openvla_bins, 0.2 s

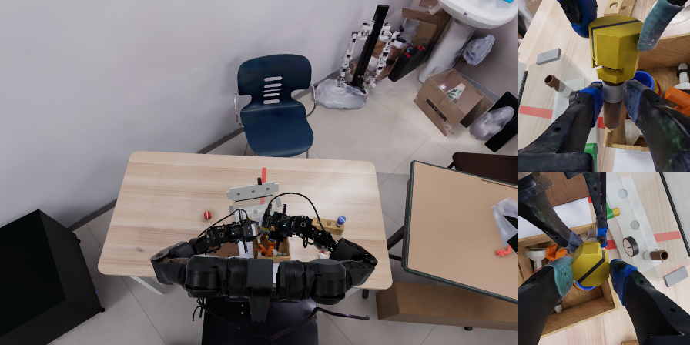R 32 204 1193, -56 15 82, 20 -93 30, 29. L 13 215 1237, 85 -7 52, 17 97 -15, 17. Camera 1324, 1 -50 -86

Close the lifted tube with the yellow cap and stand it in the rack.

128 128 128 117 134 152 42 127 129 128 135 123 109 6
